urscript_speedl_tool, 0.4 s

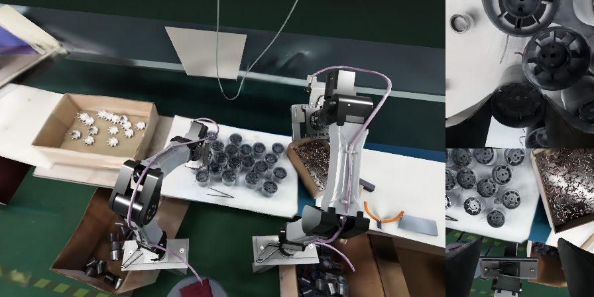R 273 614 416, -2 87 49, 100 -1 6, 87. L -96 884 452, 4 92 39, 99 1 -11, 55. Camera 927, 1 86 51, 100 -2 0

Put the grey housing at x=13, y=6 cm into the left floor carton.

speedl(in_tool([0.000, 0.000, 0.000, 0.00, 0.00, 0.00]), a=5) # right
rq_move(0) # right
speedl(in_tool([0.040, -0.002, -0.109, -0.06, 0.26, -0.03]), a=5) # left
rq_move(101) # left
